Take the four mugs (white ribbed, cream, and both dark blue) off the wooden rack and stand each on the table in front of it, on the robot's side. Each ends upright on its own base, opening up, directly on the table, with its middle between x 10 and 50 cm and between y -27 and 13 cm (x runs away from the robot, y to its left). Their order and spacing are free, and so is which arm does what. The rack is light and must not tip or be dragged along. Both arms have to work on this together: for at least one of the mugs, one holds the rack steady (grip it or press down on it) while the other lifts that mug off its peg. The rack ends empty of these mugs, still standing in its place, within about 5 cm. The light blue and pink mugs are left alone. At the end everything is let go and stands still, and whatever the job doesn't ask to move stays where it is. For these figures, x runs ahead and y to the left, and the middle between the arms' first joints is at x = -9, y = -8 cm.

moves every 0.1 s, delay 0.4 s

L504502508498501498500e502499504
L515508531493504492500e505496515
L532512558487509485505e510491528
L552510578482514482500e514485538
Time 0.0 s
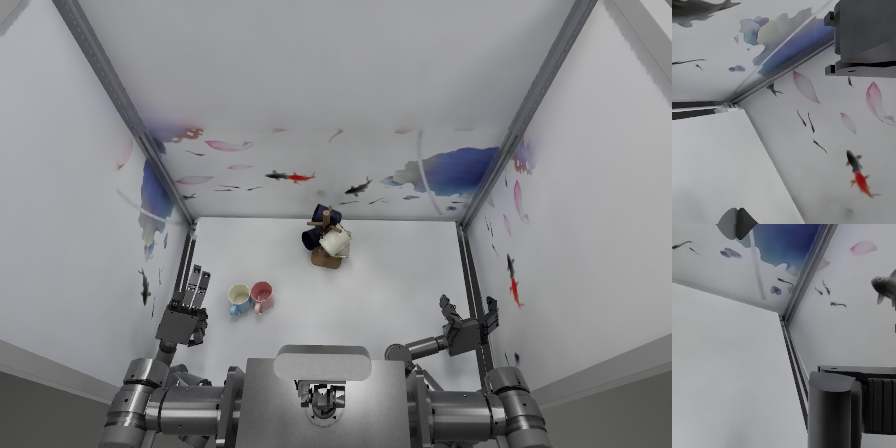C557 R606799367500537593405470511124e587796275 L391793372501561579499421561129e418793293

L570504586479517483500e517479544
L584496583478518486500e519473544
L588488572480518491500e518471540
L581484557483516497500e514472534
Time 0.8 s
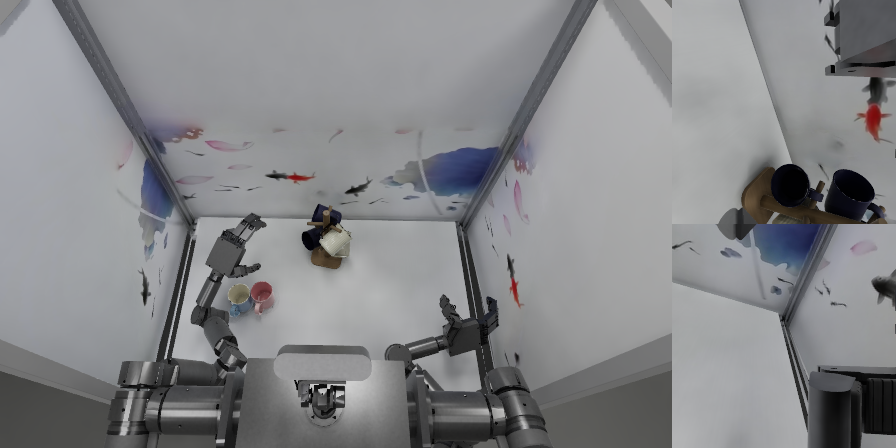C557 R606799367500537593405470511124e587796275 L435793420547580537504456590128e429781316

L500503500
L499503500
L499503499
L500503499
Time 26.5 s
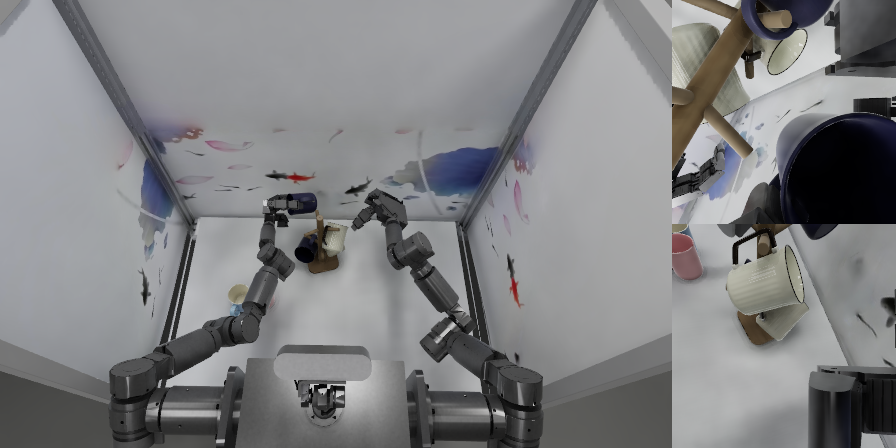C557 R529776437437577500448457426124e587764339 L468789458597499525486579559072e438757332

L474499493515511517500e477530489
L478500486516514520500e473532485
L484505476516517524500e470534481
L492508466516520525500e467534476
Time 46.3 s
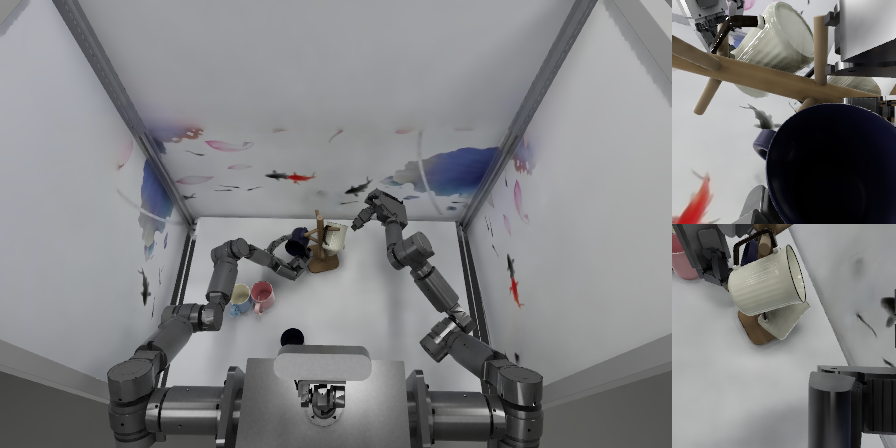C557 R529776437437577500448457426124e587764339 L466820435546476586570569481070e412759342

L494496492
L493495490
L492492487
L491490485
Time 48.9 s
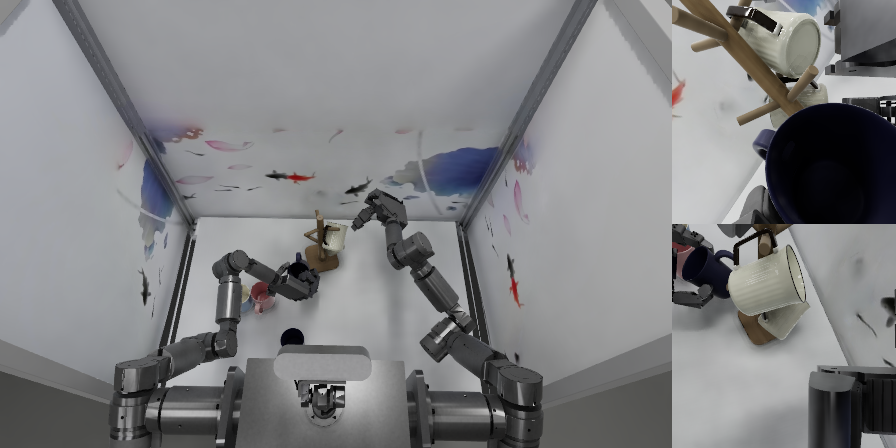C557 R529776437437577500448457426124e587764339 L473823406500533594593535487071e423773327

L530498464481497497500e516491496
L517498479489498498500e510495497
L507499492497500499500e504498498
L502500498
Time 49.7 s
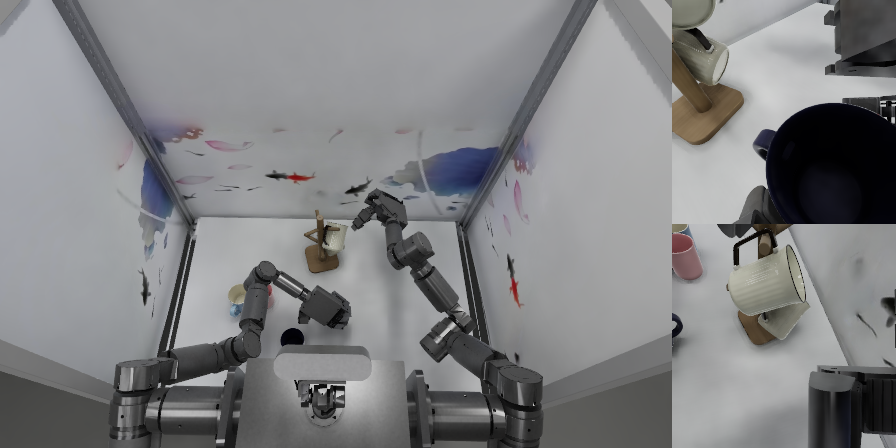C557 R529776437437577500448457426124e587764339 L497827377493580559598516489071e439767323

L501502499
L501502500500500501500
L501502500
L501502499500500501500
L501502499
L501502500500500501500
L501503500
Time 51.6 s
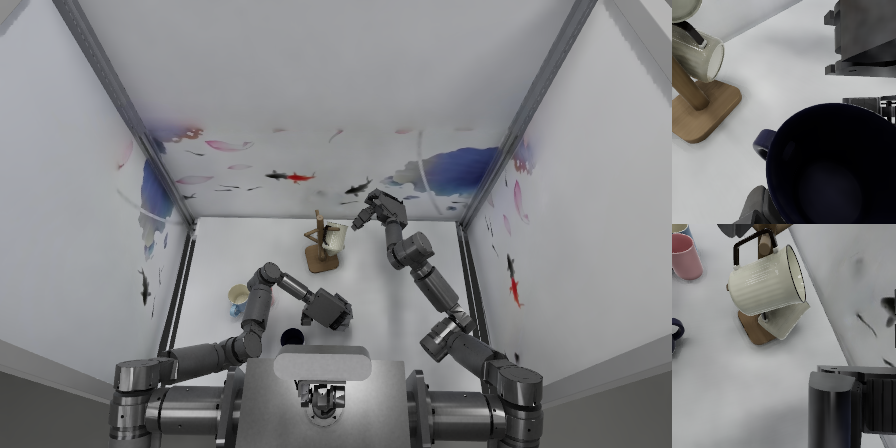C557 R529776437437577500448457426124e587764339 L499830377490579560597520489071e439767323

L500503500
L500502500
L500502500
L500503500
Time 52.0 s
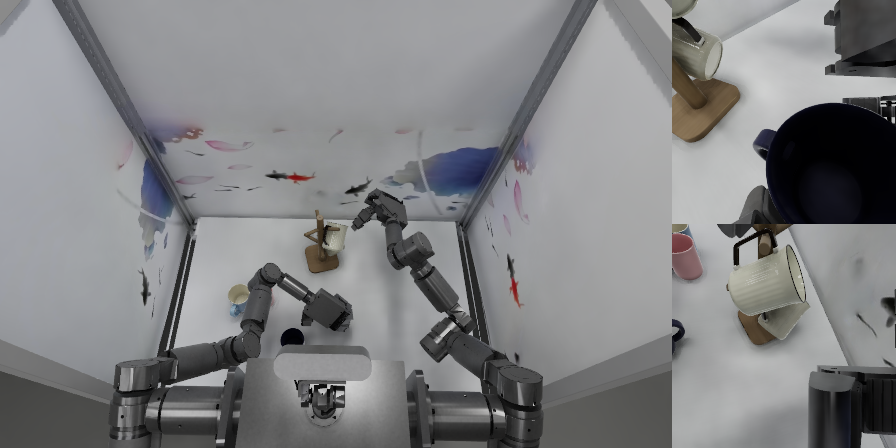C557 R529776437437577500448457426124e587764339 L499831377490579560597520489071e439767323

L500503499
L500502500
L500502500
L500503500
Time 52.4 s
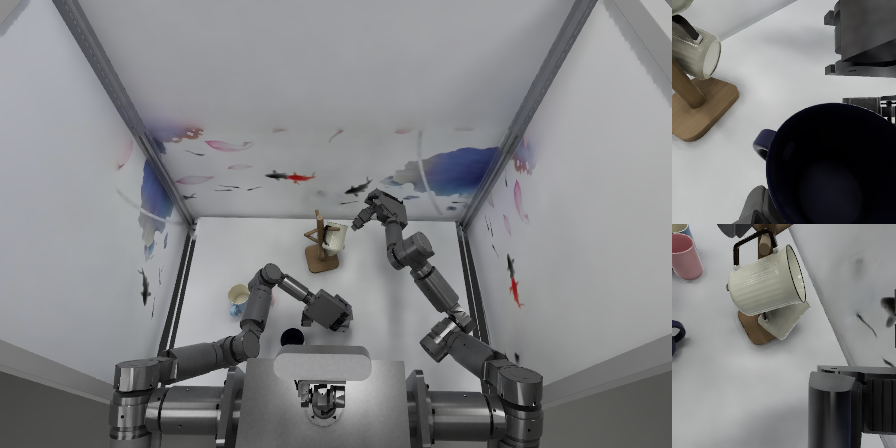C557 R529776437437577500448457426124e587764339 L499832377490579560597520489071e438768323

L500503500
L500502500
L501502500
L500503500
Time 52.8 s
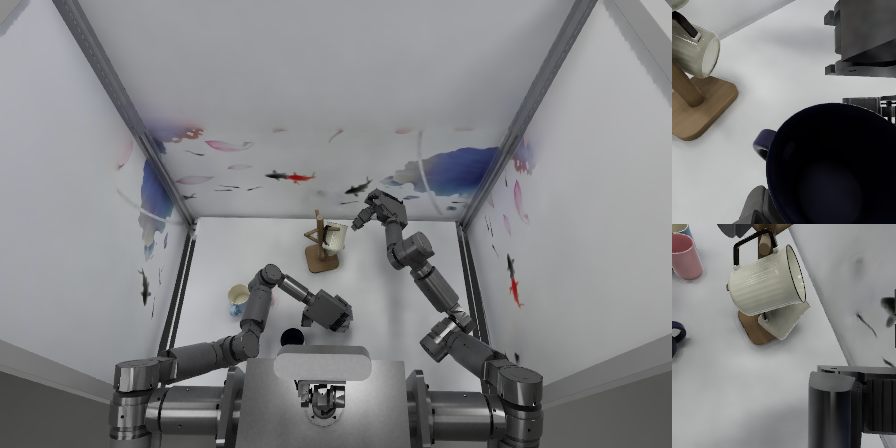C557 R529776437437577500448457426124e587764339 L499833377490579560597520489071e438768324

L500503500
L500502500
L500503500
L500500500
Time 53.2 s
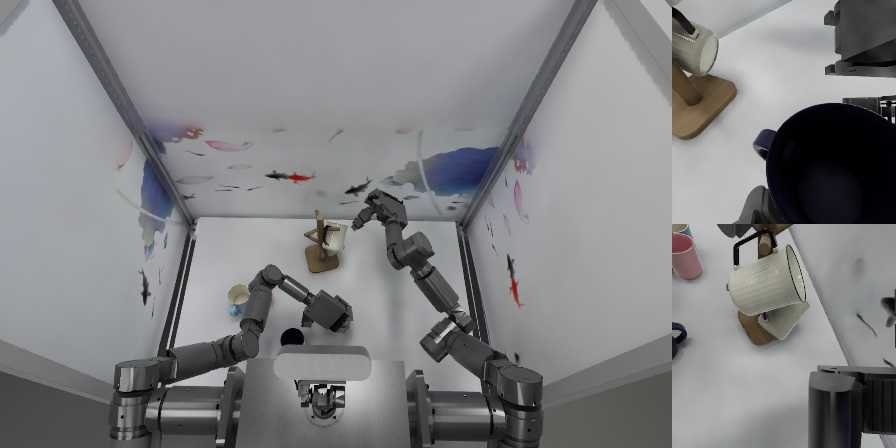C557 R529776437437577500448457426124e587764339 L499834377490579560597520489071e437767324

L500500500
hold
hold
hold
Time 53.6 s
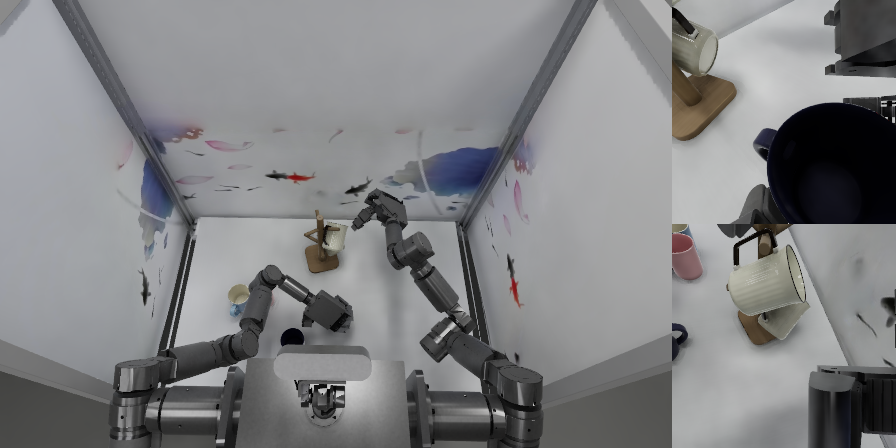C557 R529776437437577500448457426124e587764339 L499834377491579560597520489070e437767324

hold
L500500500500500500540
L500500500500500500540
L500500500500500500526
L500500500500500500508
hold
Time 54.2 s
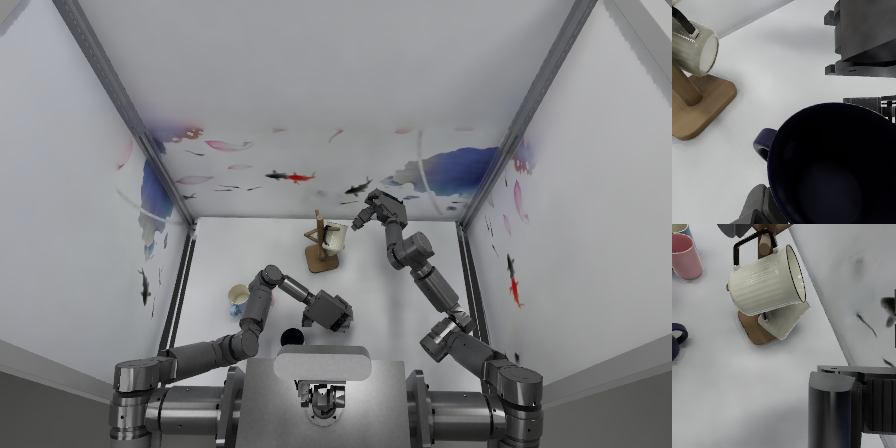C557 R529776437437577500448457426124e587764339 L499834377491579560597520489078e437767324

hold
hold
hold
L500492495
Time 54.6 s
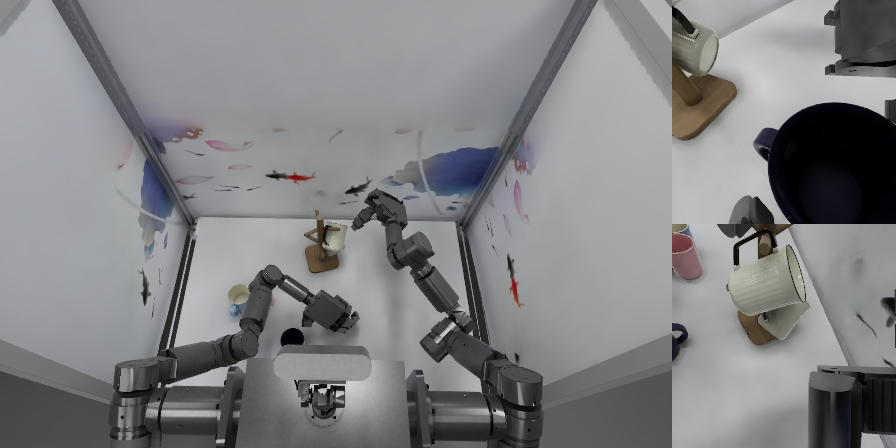C557 R529776437437577500448457426124e587764339 L499834377491579560597520489103e437768324

L501484491
L502482488
L502482488
L502482488
L501482488
L501489493
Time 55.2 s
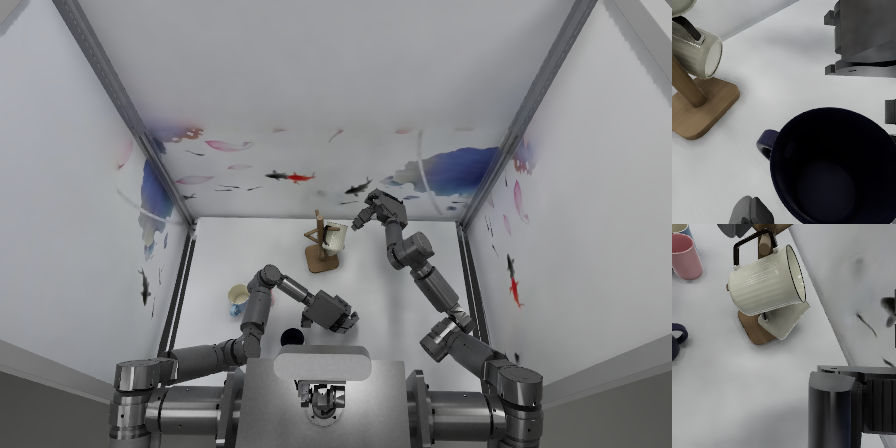C557 R529776437437577500448457426124e587764339 L498829375490579560597521490103e439769320

L501497498
hold
hold
hold
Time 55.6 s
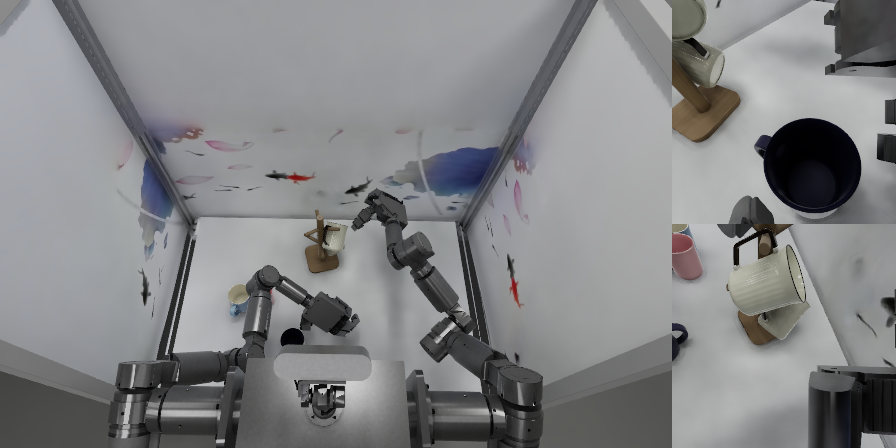C557 R529776437437577500448457426124e587764339 L499823371490579560597521489103e442770316

L501499503501499499500e499501499
L502495510502496497500e498503498
L503488521505491493500e497505497
L504481531507487490500e496507495
L502474537508484487500e495508494
L498466542509481485500e494509493
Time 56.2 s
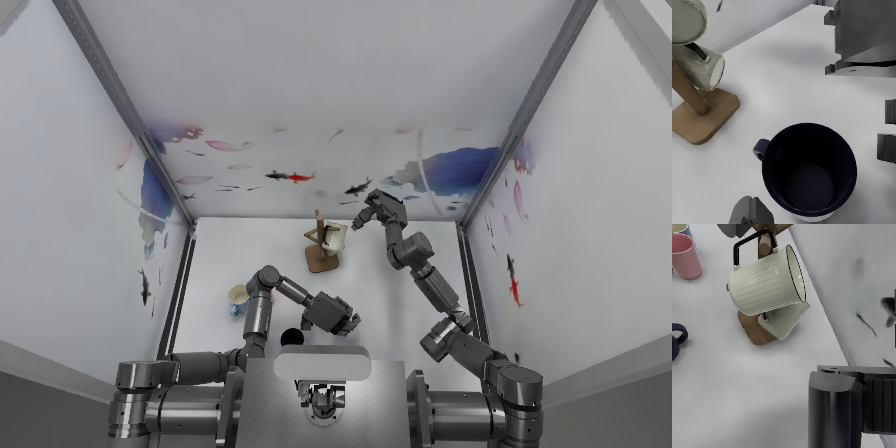C557 R529776437437577500448457426124e587764339 L499822372490579561598519491103e442770315

L493460544509480483500e493510492
L488455544509480481500e492510492
L482451540509480481500e492511491
L476448535508480481500e492511490
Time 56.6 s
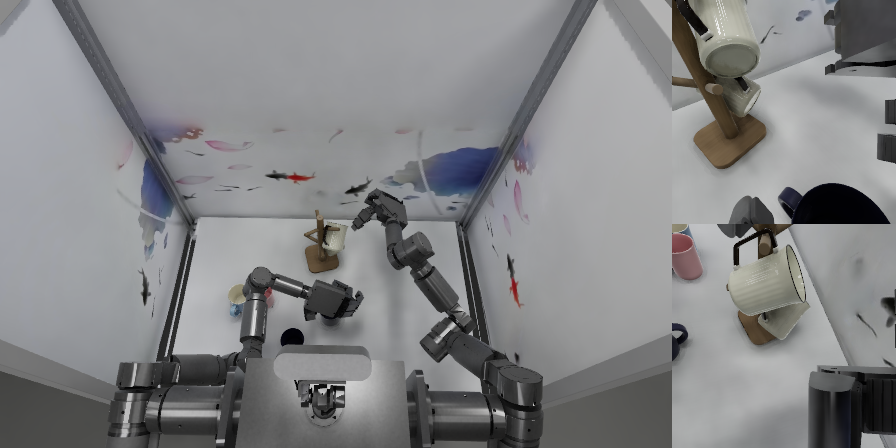C557 R529776437437577500448457426124e587764339 L500813386490574567599503513103e440773313

L473449529507482481500e492510490
L472453523506484481500e493509491
L473459517505487483500e494508491
L476466511504490486500e495506493
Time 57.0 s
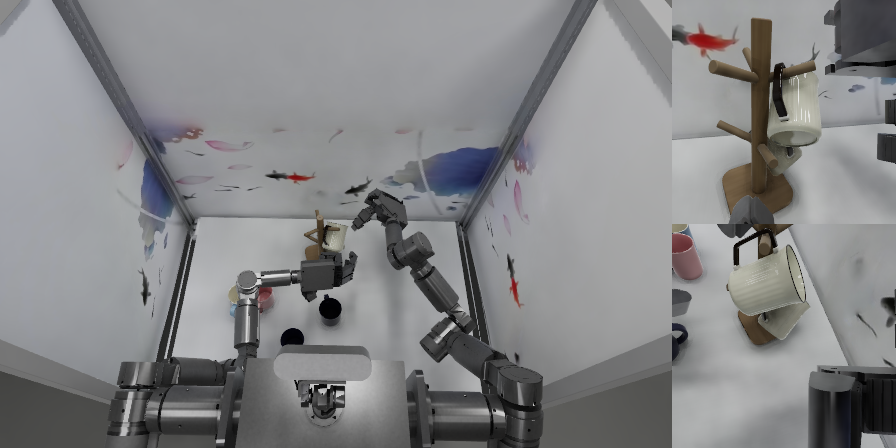C557 R529776437437577500448457426124e587764339 L493790405488567573585470543103e437778309

L481475507503492490500e496505494
L489486503501495494500e498503496
L496495501e499501499
hold
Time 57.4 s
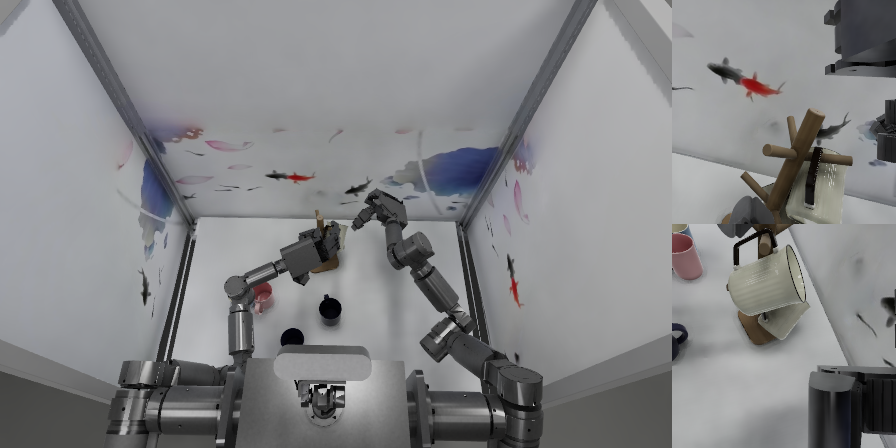C557 R529776437437577500448457426124e587764339 L483774413489565575567449554103e434781306

hold
hold
hold
L500500501e499500501
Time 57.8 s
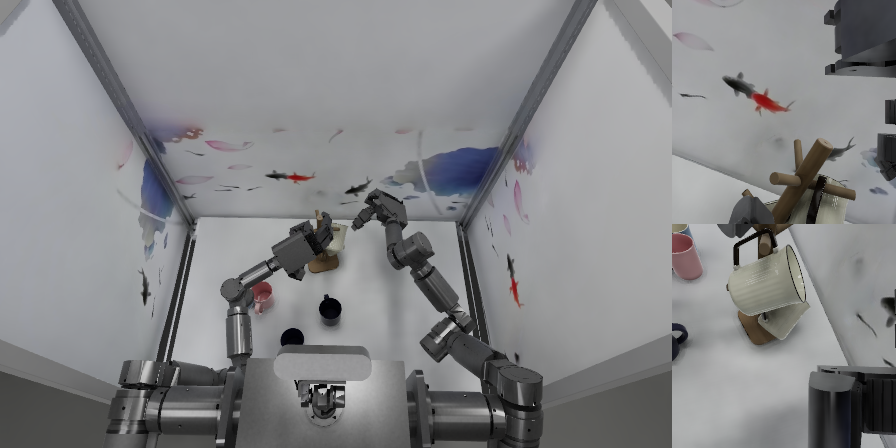C557 R529776437437577500448457426124e587764339 L479768414489565576560443557103e433782305

L501500504498499499500e500499502
L503501508496498497500e501498504
L504501512494496496500e502496505
L505501515492495495500e503495506
L507502518491494494500e504494508
L508503520490493493500e504493509
L510504520488492492500e505492509
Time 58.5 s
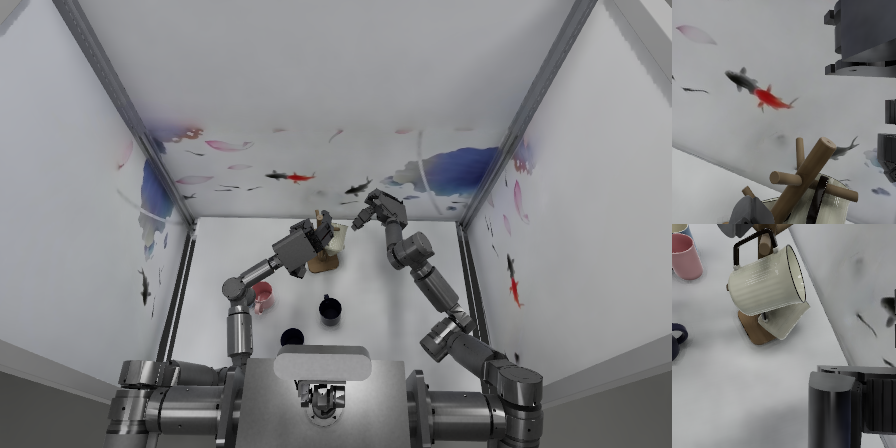C557 R529776437437577500448457426124e587764339 L480769417490569571556445562103e434781306

L511505520487492492500e505491510
L512505520487491492500e505490511
L512506519487490492500e505489511
L512506517486489492500e506488511
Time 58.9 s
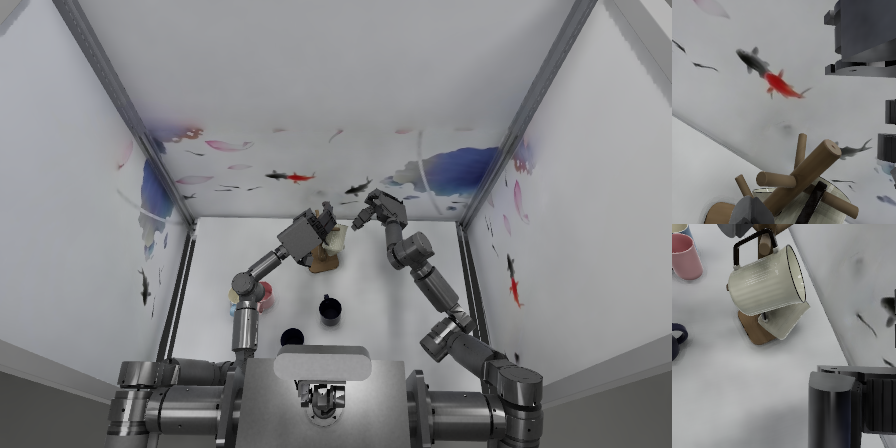C557 R529776437437577500448457426124e587764339 L483771424491579560545449574103e435779309

L512506515486489492500e506488511
L512506513487488493500e506487511
L511507511488487494500e506487510
L509506509489487494500e506486510
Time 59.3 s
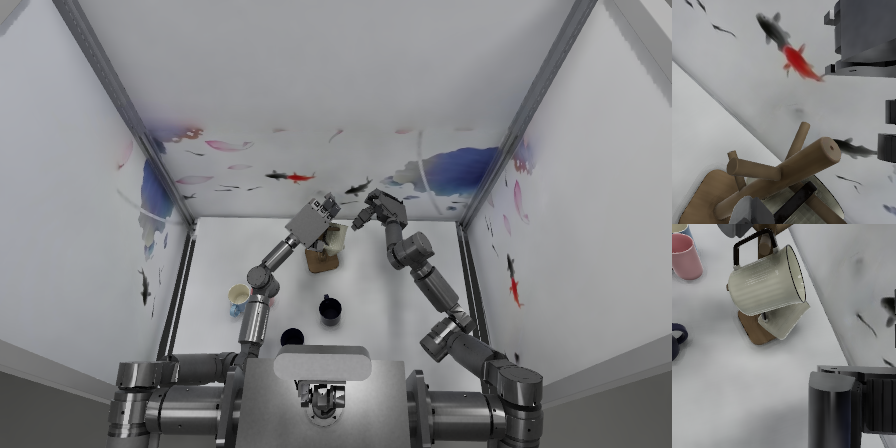C557 R529776437437577500448457426124e587764339 L488774432495591541528462588103e437775313

L506505507490487494500e506486510
L504503506492486495500e506486509
L502502504493486496500e505486509
L499500503495486496500e505486508
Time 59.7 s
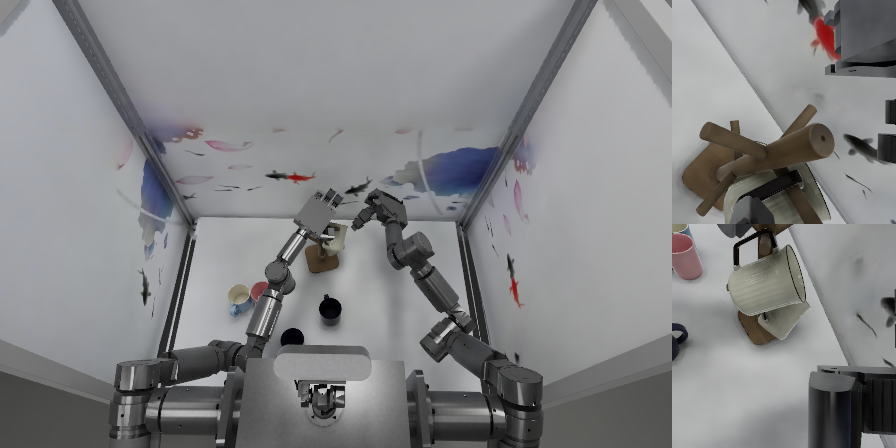C557 R529776437437577500448457426124e587764339 L494777437501598519506481598103e440769318

L498499501496486495500e505487507
L494497501498486498500e505487506
L494495500499487498500e505487506
L493494499500487498500e504488505
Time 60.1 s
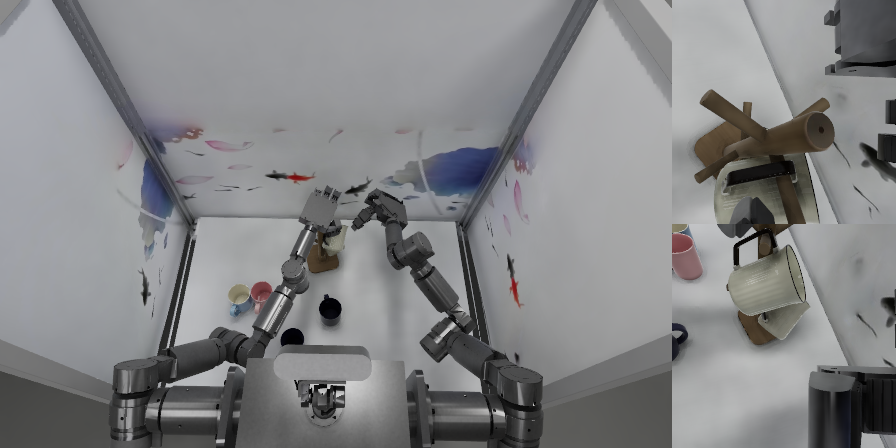C557 R529776437437577500448457426124e587764339 L495779438506600508484493599103e443763321

L492494499501488498500e504489505
L492493499501490499500e503491504
L493493499502492499500e502493503
L494494499502494499500e502495502
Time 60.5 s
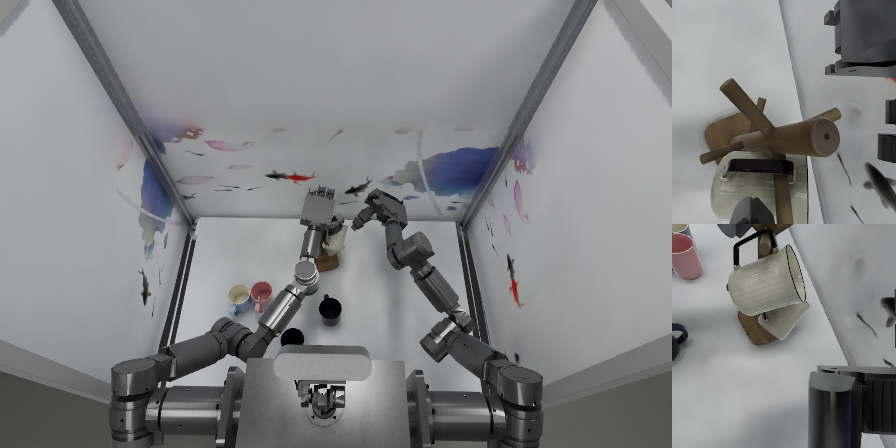C557 R529776437437577500448457426124e587764339 L493778438508599507467496594103e444759323

L495496499501495500500e501496501
L497497499501497500500e501497501
L499498500e500500500
hold
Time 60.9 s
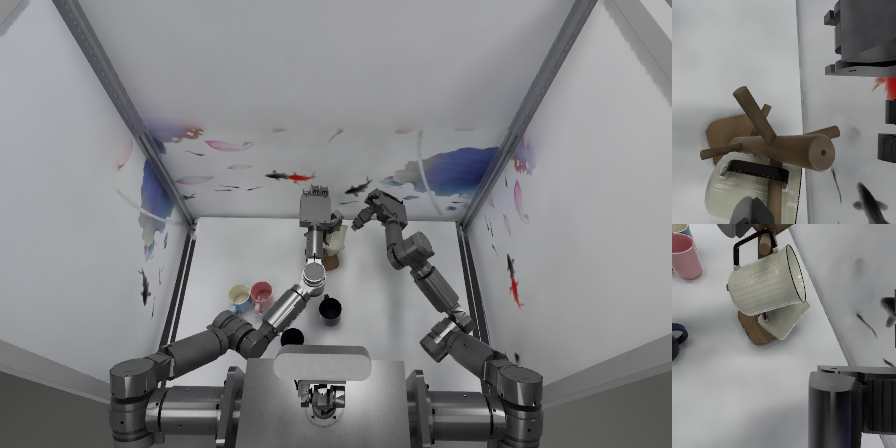C557 R529776437437577500448457426124e587764339 L489775438509599510453496588103e446755325

hold
hold
hold
L499506500500500500460
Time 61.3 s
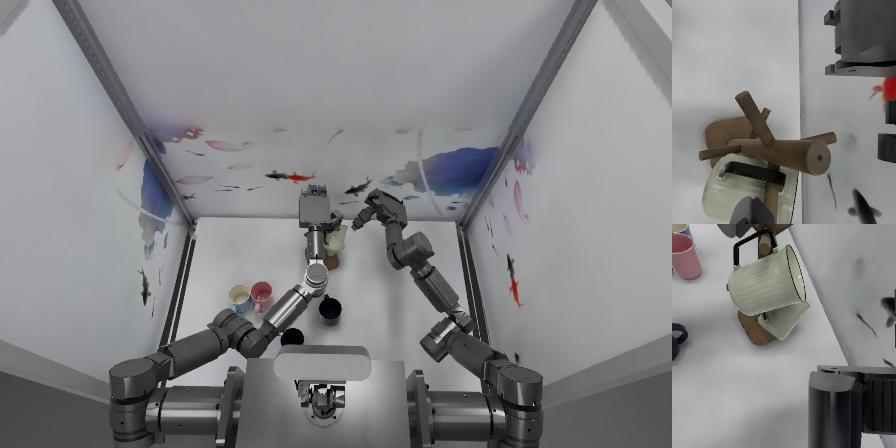C557 R529776437437577500448457426124e587764339 L489774438509599511451494587103e446754325

L498511501500500500460
L497511501500500500507
L498510501500500500492
L498509501
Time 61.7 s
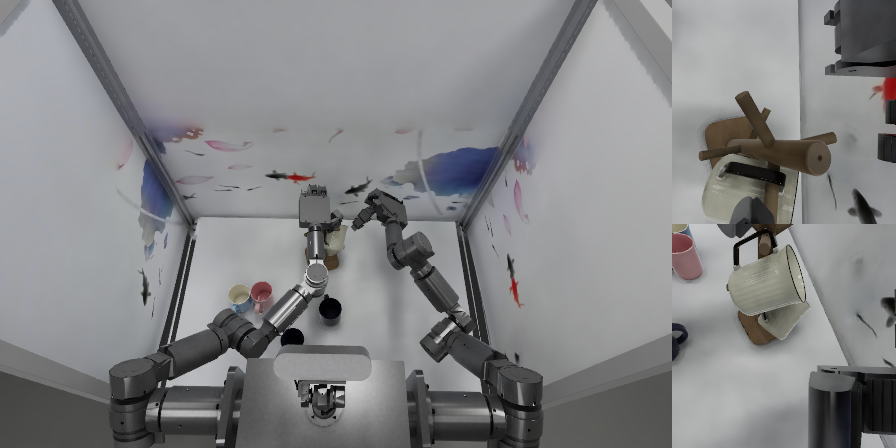C557 R529776437437577500448457426124e587764339 L489775438510599511451495587046e446755325

L498508500
L498507500
L499504500499500501460
L500501501499500501460
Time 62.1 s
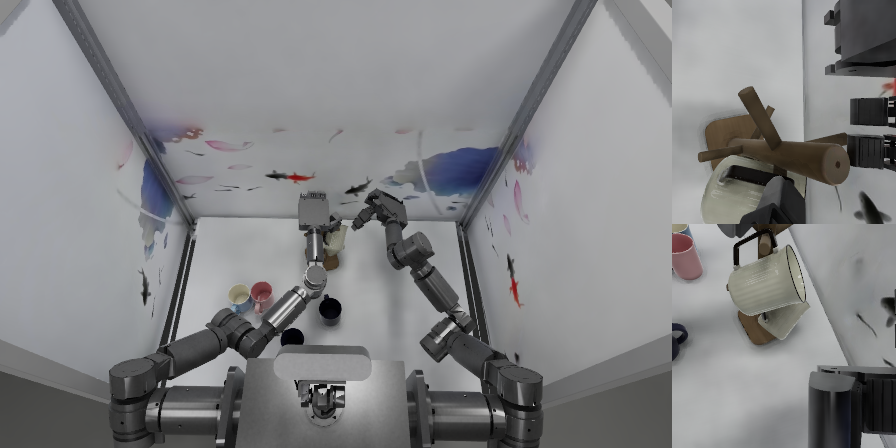C557 R529776437437577500448457426124e587764339 L488780438510599511451495587051e444755325

L501500500500500500493
L500500500500500500495
hold
hold
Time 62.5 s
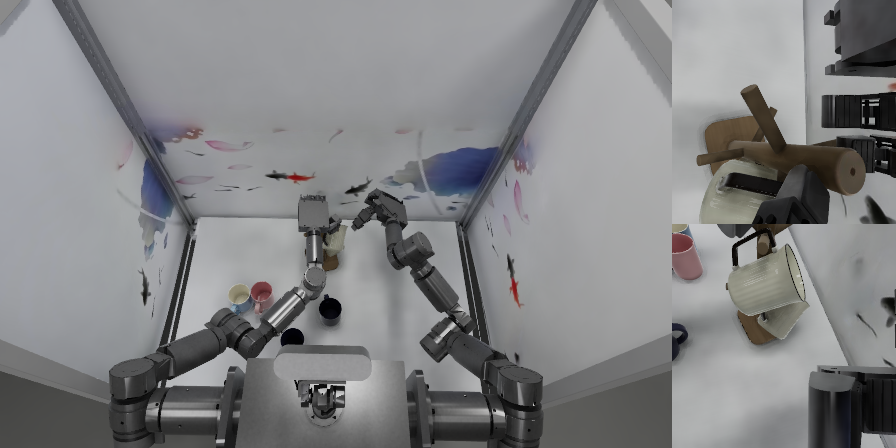C557 R529776437437577500448457426124e587764339 L488781438508599511451495587012e444756326

hold
L502498500500505500500
L503497500500511500500
L504499499500513499500
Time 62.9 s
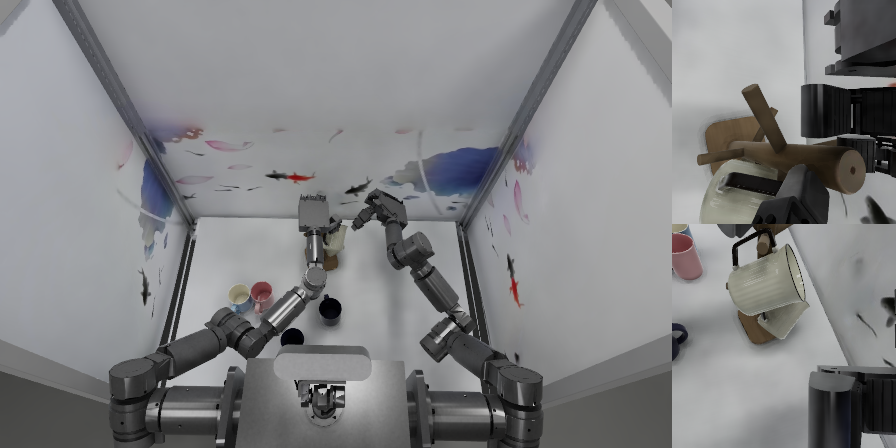C557 R529776437437577500448457426124e587764339 L488781438508599511451495587000e444756326

L505501499500513499500
L505501499500513499500e485515499
L504500499500513499500e487512499
L504500500500513499500
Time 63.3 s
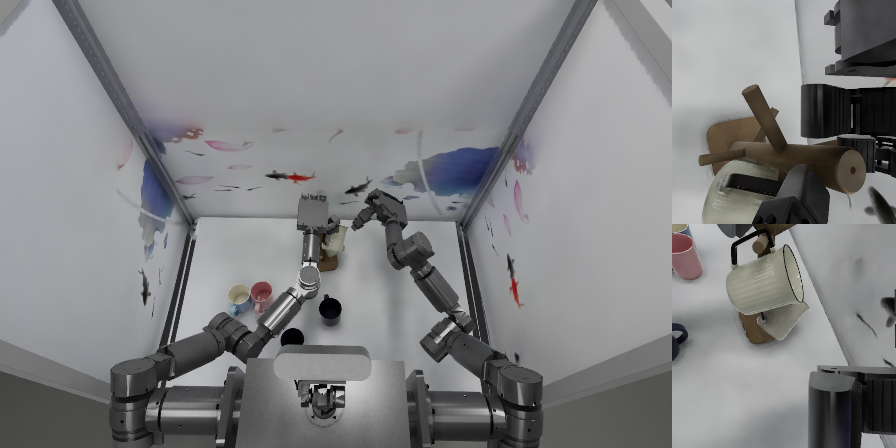C557 R529776437437577500448457426124e587764339 L488781438509599509460495592000e441761324

L505500499500512499500
L504500499500507499500
L504500499500507498500
L503500500500509499500
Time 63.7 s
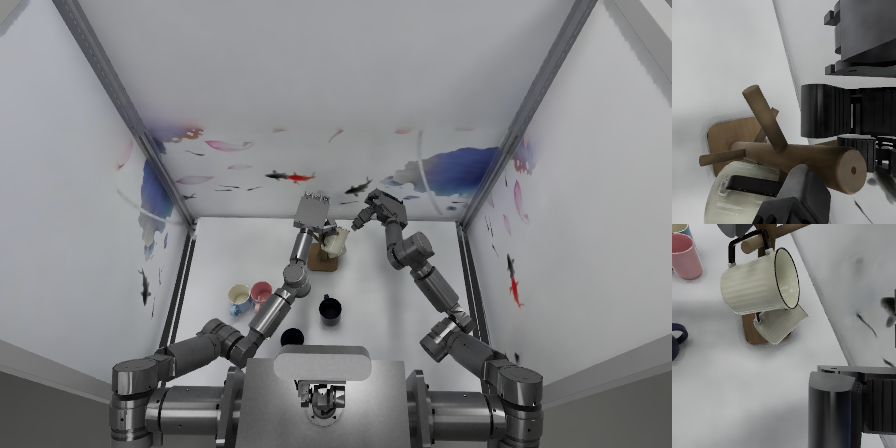C557 R529776437437577500448457426124e587764339 L490781438510599508479494598000e436767323

L505499499499508497500
L503498500499507499500
L502499500500507500500
L502499500500507500500
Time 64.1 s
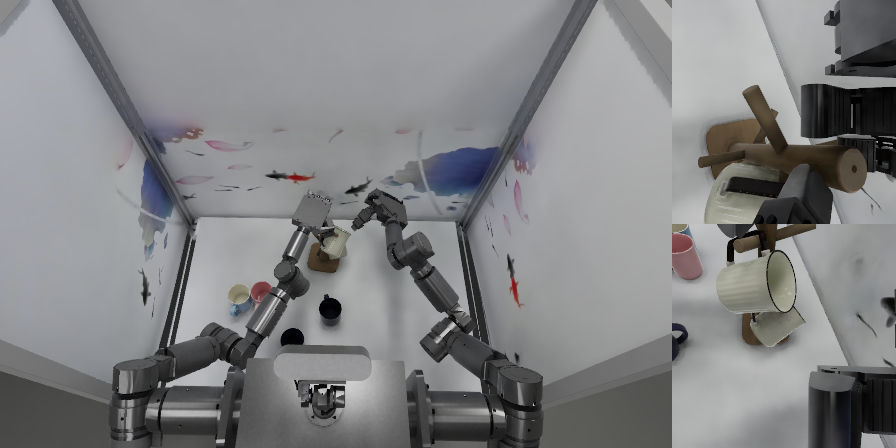C557 R529776437437577500448457426124e587764339 L491781438511599507492494599000e434768323

L501499501500506500500
L501499501501506500500
L502500500501506500500
L502500500500506500500
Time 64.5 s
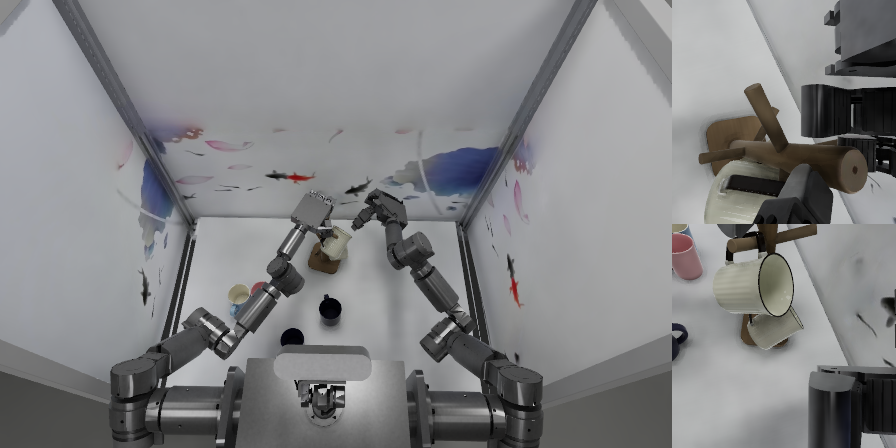C557 R529776437437577500448457426124e587764339 L492781437513599505502495600000e423768330

L502500500500506500500
L501499501500504500500
L501499501500506500500
L501501500500510500500
